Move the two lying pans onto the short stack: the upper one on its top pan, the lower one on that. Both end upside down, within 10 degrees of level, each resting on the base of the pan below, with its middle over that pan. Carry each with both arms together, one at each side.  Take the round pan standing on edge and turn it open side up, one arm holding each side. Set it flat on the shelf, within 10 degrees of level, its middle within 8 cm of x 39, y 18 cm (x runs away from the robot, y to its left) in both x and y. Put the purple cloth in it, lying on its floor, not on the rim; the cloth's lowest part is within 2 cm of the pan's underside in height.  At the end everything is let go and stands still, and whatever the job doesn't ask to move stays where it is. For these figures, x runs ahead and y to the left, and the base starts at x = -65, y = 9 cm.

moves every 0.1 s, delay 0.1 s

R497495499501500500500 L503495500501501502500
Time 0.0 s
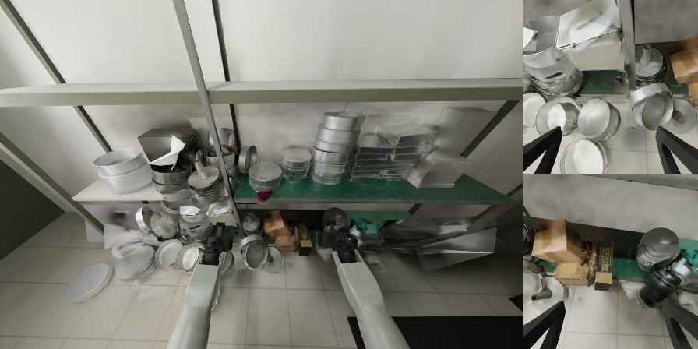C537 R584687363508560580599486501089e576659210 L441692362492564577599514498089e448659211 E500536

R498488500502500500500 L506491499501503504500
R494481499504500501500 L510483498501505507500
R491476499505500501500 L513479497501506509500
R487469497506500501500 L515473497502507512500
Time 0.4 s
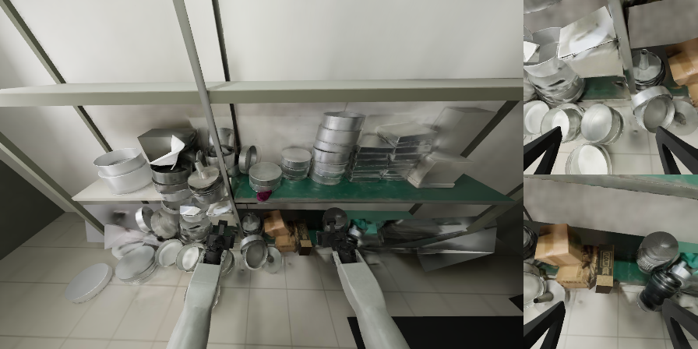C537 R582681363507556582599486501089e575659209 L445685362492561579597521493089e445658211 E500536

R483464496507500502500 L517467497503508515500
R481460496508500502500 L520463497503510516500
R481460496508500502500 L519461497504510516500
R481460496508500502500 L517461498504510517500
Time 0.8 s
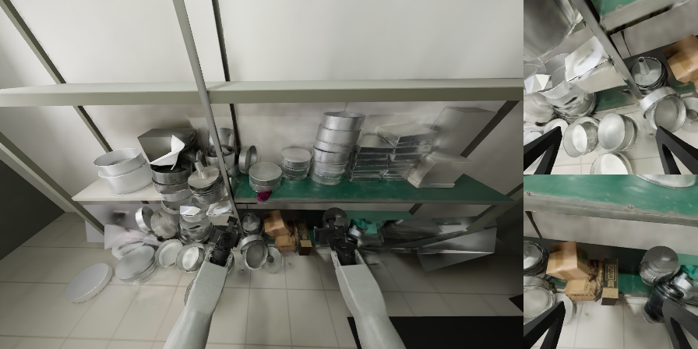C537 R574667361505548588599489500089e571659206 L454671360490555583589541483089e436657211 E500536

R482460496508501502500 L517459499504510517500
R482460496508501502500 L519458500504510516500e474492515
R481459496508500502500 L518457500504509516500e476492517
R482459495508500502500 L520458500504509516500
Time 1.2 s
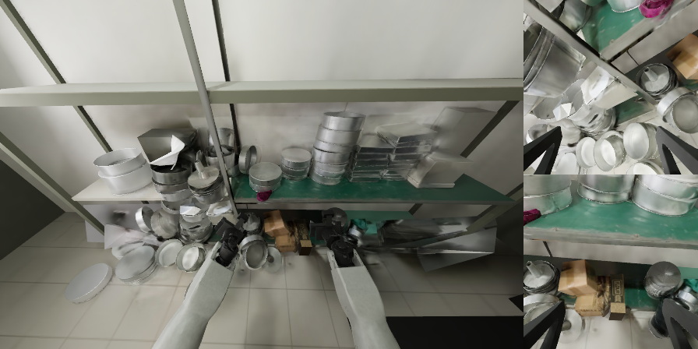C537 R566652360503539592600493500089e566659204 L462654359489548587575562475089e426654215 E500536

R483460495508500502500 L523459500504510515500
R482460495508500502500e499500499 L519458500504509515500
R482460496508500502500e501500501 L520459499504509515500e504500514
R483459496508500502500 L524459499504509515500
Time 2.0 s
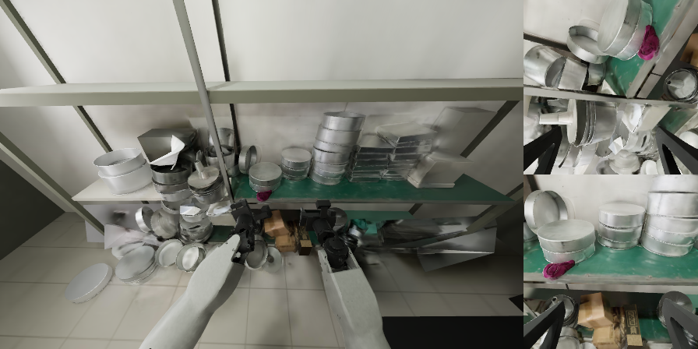C537 R549623355501519598600499499089e561659204 L481623357497536593532589467089e420650231 E500536

R490468499506500501500 L513470501504507510500
R494476499505501500500 L513481499502505507500
R496480499504501500500 L509486500501504507500e509502506
R498488500e507501506 L502491502501501504500e513506499
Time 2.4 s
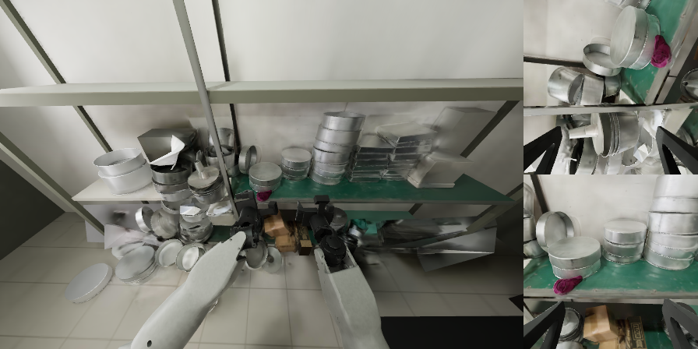C537 R545615355500513599600500500089e561659205 L485613357501532595517593469089e418647238 E500536

R501492501e508501506 L502497501
R503494501 L506507497
R504496501 L501506498
R503496501 L500504499
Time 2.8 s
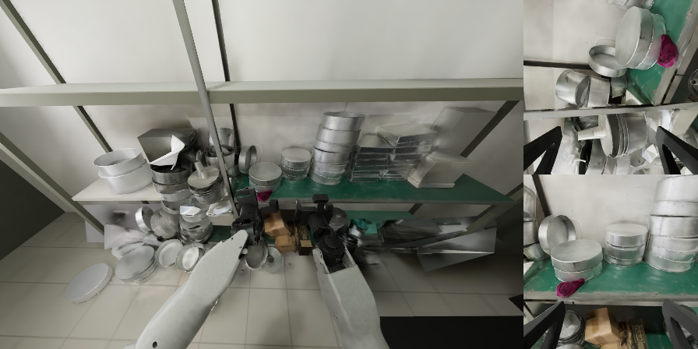C537 R545614355500512599600501500089e562659206 L486611358500530595518594470089e420648238 E500536

R503496501 L500503499
R502496501 L500502500
R501497500
hold
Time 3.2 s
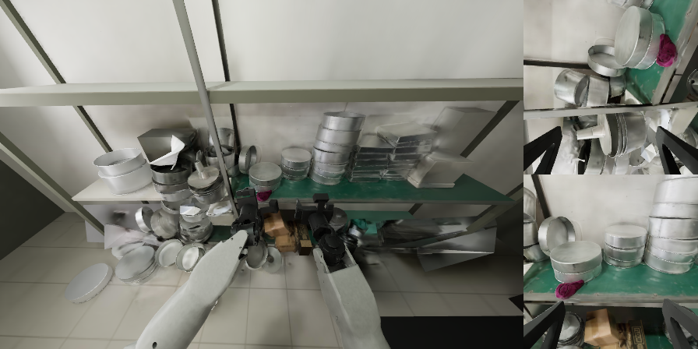C537 R545613355500511599600500500089e562659207 L486611358500531595518594470089e420648238 E500536

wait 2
B505499500
B509497501
B514496501
B517495500
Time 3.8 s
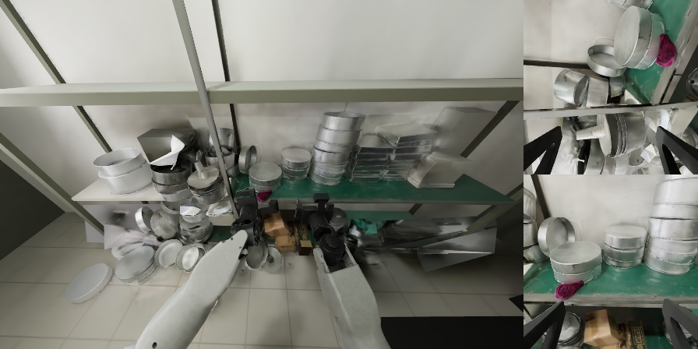C537 R545613356500511599600500500089e562659208 L486611358500531595518593470089e421648239 E500536

B519494500
B519494501
B519494501
B519494500
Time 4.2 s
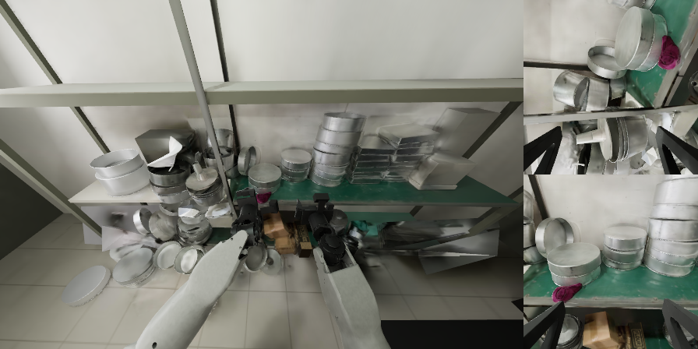C537 R547610358499511599600500501089e566657210 L488609359499531595519593470089e424646239 E500536

B519494500
B519494500
B519494501
B518494501
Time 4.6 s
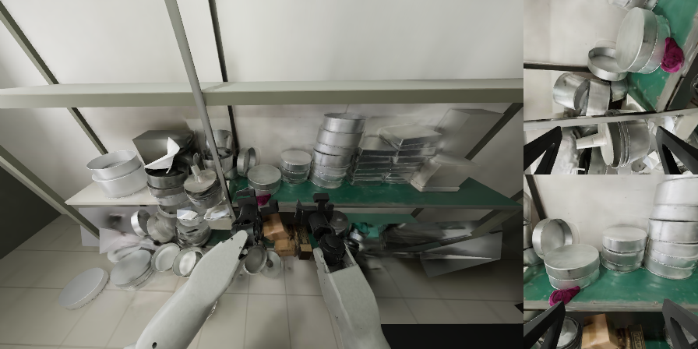C537 R549612357499511599600500500089e568659209 L490611359499531595518593470089e426648239 E500536

B518494501
B518494500
B519495500
B519495501
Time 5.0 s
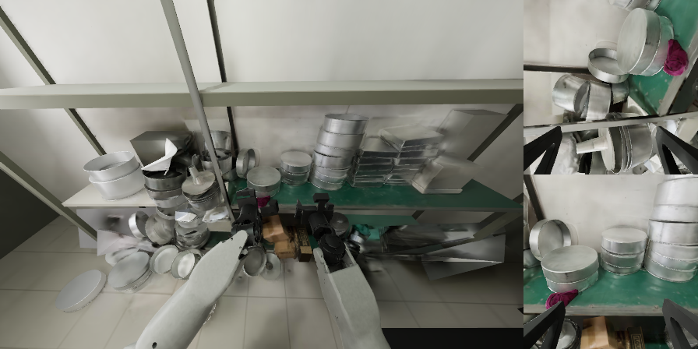C536 R548612361499511599600500501089e566659213 L489611363499531595518593470089e424648243 E500536

B519494501
B519494500
B519494500
B518494501
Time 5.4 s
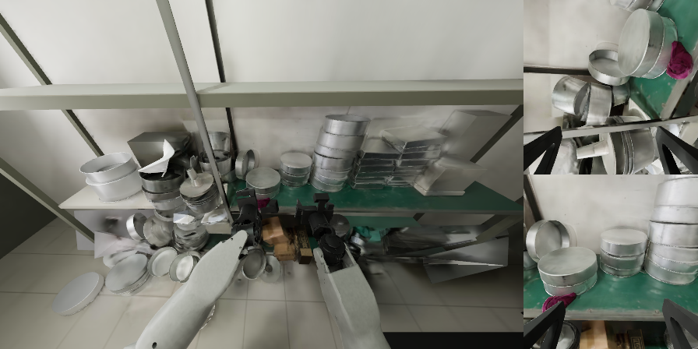C536 R544611359499511599600500501089e563657211 L485610361499531595519593470089e421647241 E500536

B518494501
B518494500
B519494500
B519494501
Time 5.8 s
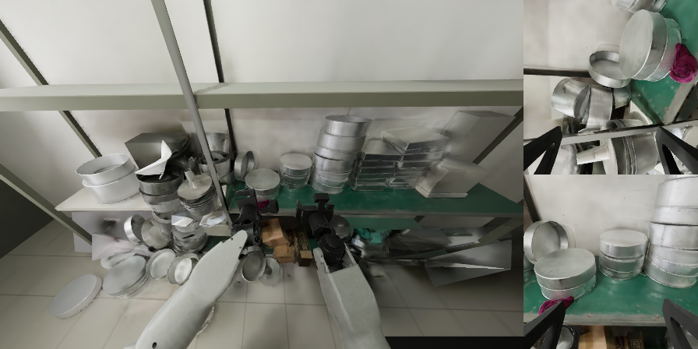C536 R545609360500511599600500500089e562655212 L486608363500531595518593470089e420645243 E500536

B519494501
B519494501
B519494500
B519494500
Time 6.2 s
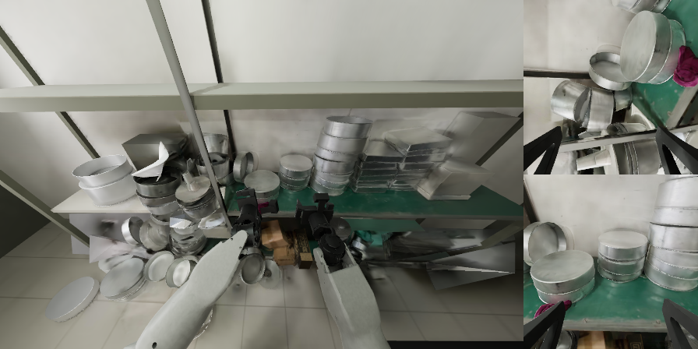C536 R547610356500511599600500500089e565657208 L488609359499531595518593470089e424646238 E500536

B519494501
B518494501
B518494500
B518495500
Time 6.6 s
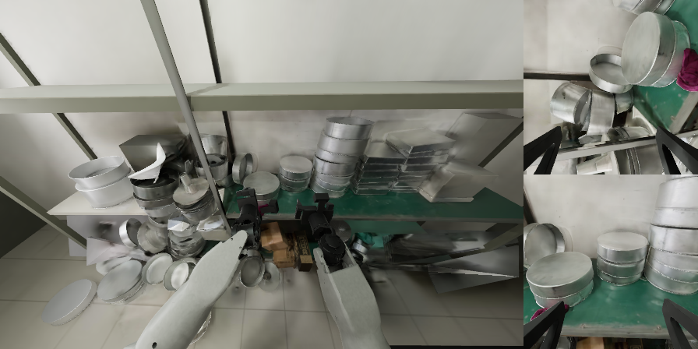C537 R544615355499511599600500501089e562661207 L485614357499531595518593470089e420651237 E500536

B518495500
B519495500
B519494501
B519494501
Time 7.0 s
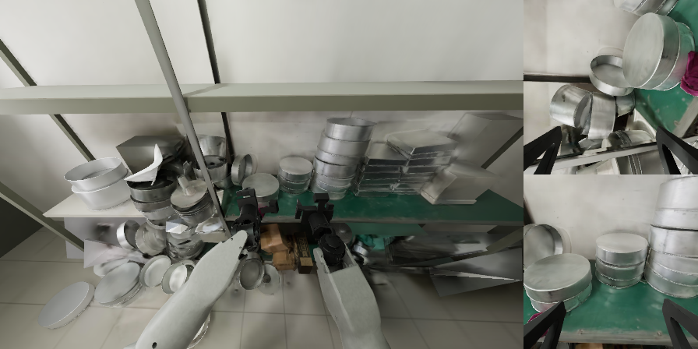C536 R548612361499511599600500501089e567658213 L489611363499531595519593470089e425648242 E500536

B519494501
B519494500
B519494501
B519494501
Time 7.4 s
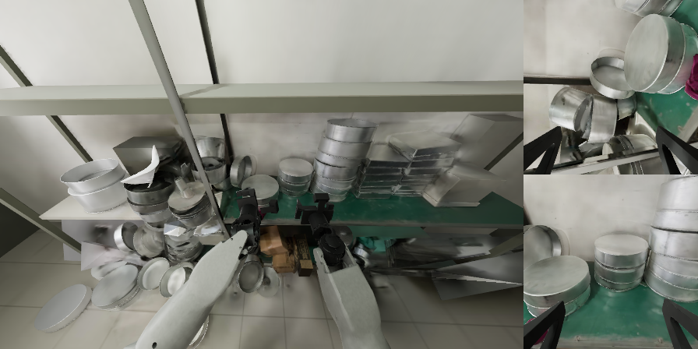C535 R547607360499511599600500501089e567653212 L488606362498531595519593470089e424642240 E500536

B518494500
B518494500
B518494501
B519494501
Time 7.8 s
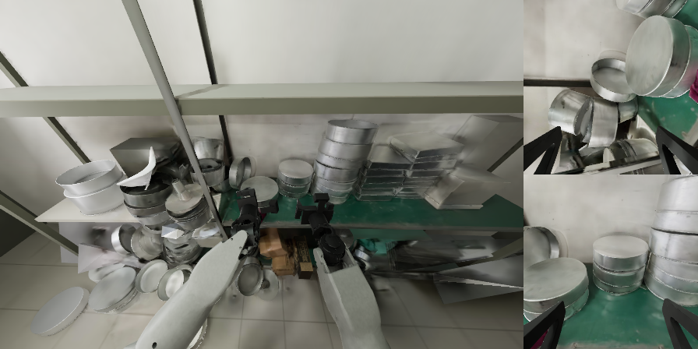C537 R545610358501511599600500499089e562657210 L486609361501531595518593469089e420646242 E500536

B519494500
B519494500
B519494501
B519494501
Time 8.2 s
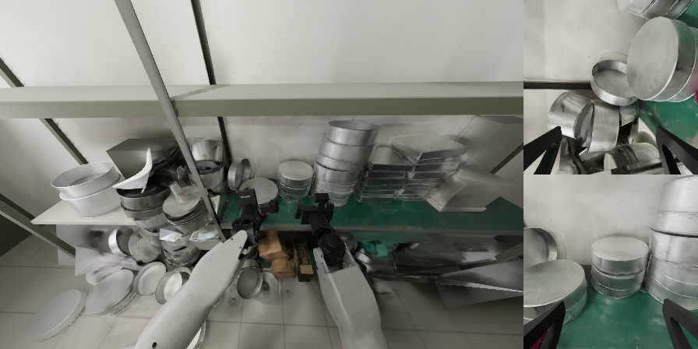C536 R546612358499511599600500501089e565658210 L487611360499531595518593470089e423648240 E500536

B519494501
B519494500
B518494500
B518494501
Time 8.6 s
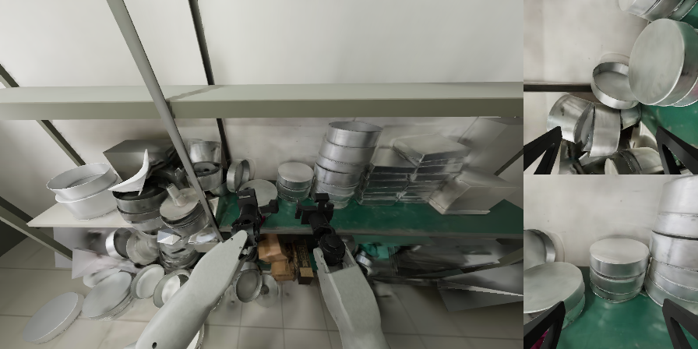C537 R542609355501511599600500499089e559656206 L483608357500531595518593470089e417645238 E500536

B518494501
B519494500
B519494500
B519494501
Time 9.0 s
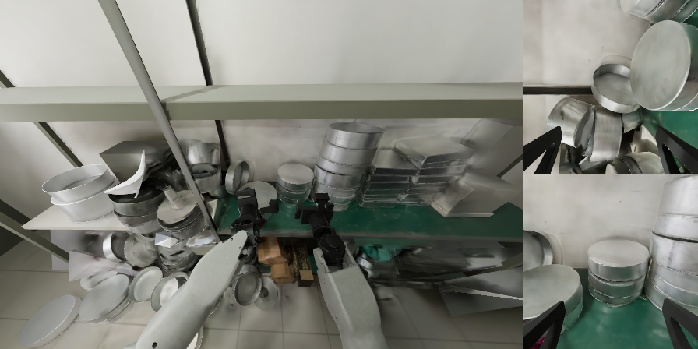C536 R548610357499511599600500501089e567656209 L489609359499531595519593470089e425646238 E500536

B519494501
B519495500
B518495500
B519494501
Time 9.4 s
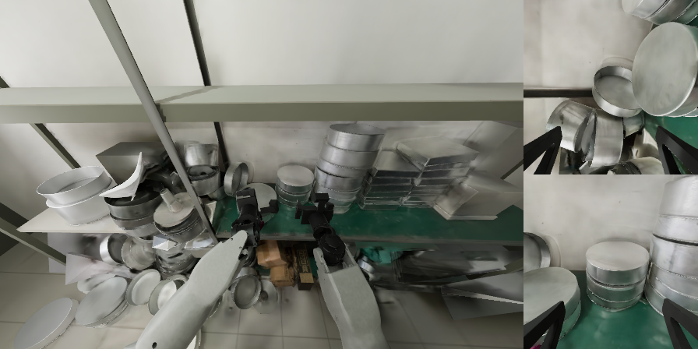C536 R546613353500511599600500500089e564660205 L487612356500531595518593470089e422649236 E500536

B518494501
B519494500
B519494500
B519494501
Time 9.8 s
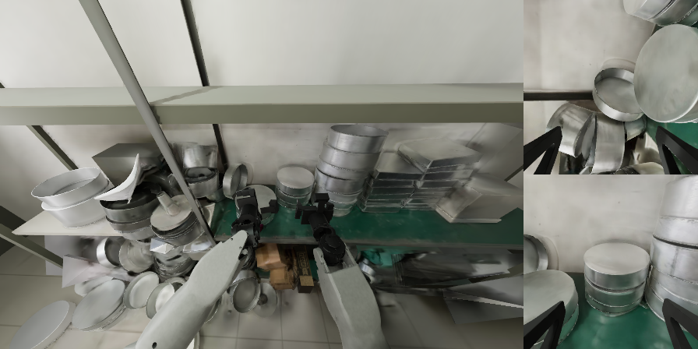C537 R547612358499511599600500501089e567658210 L488611360499531595519593470089e425648239 E500536

B519494501
B518494500
B518494500
B518494501
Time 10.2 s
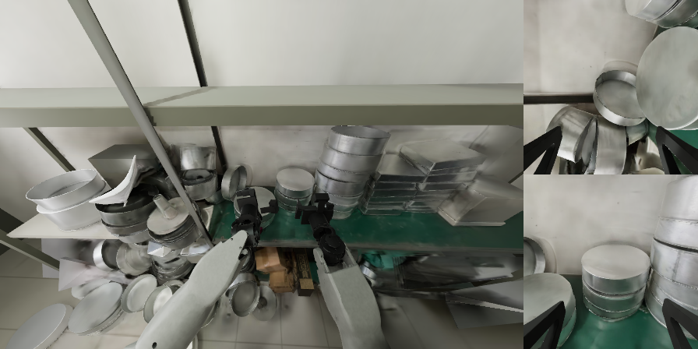C537 R545611357499511599600500501089e564657209 L486610359499531595519593470089e422647238 E500536

B519494501
B519494501
B519494500
B519494500
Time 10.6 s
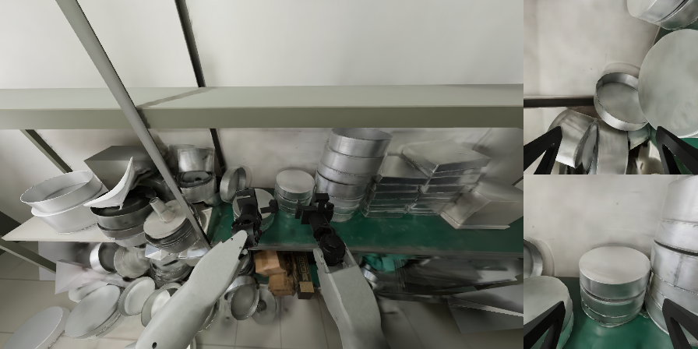C537 R547608359499511599600500501089e566655211 L488607361499531595518593470089e424644241 E500536

B519494501
B519494501
B518494500
B514496500
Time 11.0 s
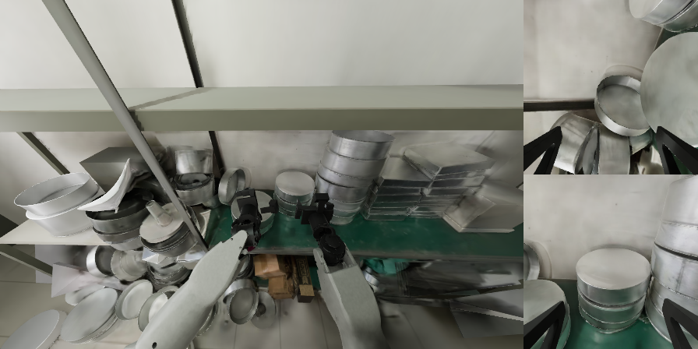C536 R547608357499511599600500501089e566655209 L488607359499531595518593470089e424644238 E500536

B509497500
hold
hold
hold
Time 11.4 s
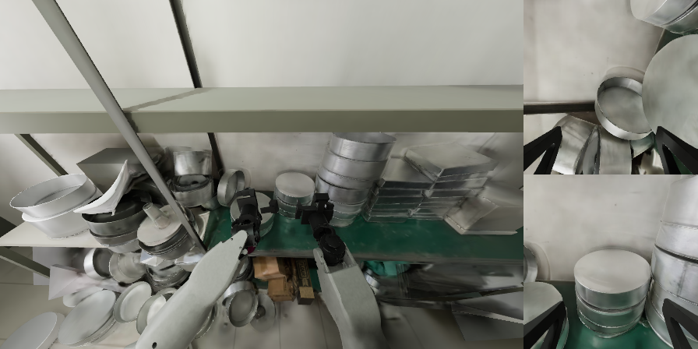C537 R547612357499511599600500501089e566659209 L488611359499531595519593470089e424648238 E500536

hold
R499501501499498499500 L499501502500500498500
R499501501499496498500 L498503503500500497500
R497501502498493496500 L496505507499498494489e533515485
R497501502496491494500 L497508509498498492489e546520482
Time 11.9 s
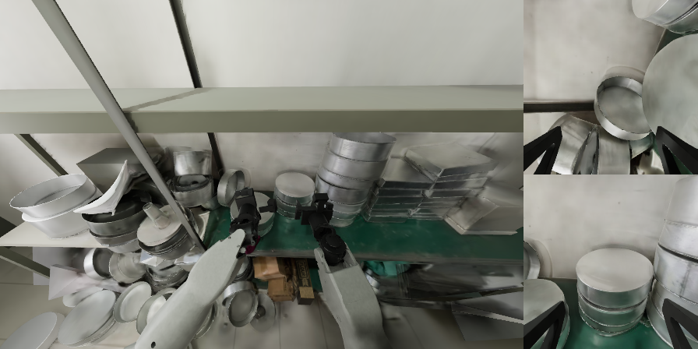C537 R546614357494514599600498506089e570659211 L486612360499531595521593470084e428650236 E500536

R496501503495489491495 L498512511497497487482e556521481
R496501504495487490495 L498515512497497485488
R495504505495485489494 L497514513497497484481
R495506506494485489500e553491526 L493510514498496485488e550510491
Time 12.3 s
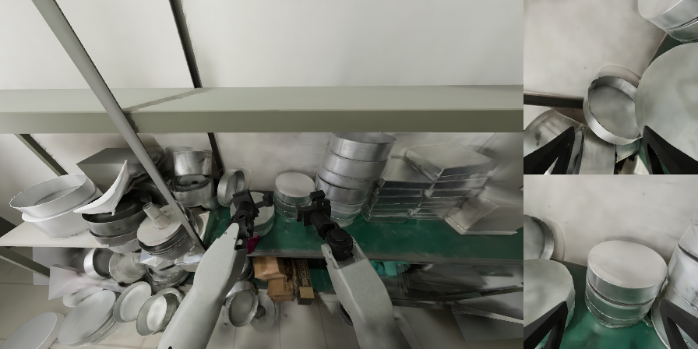C537 R543615358479522595596487525083e584658217 L484616365502535594540586467059e444656232 E500536

R495508506494486489495 L489508514499495486480e554508491
R493509507494486489500 L492511513498495484486e556506492
R493511507493486489495 L495515512497497483478e548503494
R492511508493485489500 L494514511498497484487
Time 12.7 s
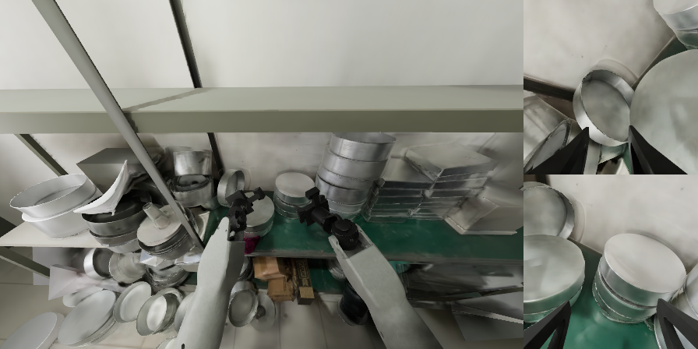C537 R539619359463535586586478546078e602653228 L479619371503537593558575468030e459658230 E500536

R494511510494486489494 L489512509499496485479
R495512511494486489500 L487514509498496485487
R493514511493486489500e540470537 L486517507497496486485
R493515512493486489500e536468539 L487518507498496486493
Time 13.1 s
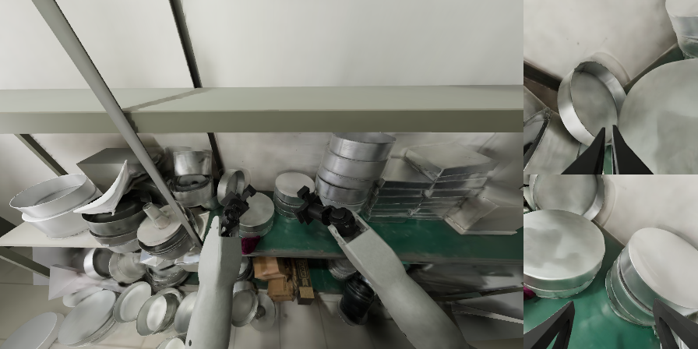C537 R534625361452549573570472565072e616644241 L472625375505538592574561471000e469658229 E500536

R495515515494486489500 L486519505498496486500e507500498
R495515517495487490500 L484522503497496485500e501500497
R492518518494487490500 L479526501496496486500
R491521518494487489500 L474527500497496487500
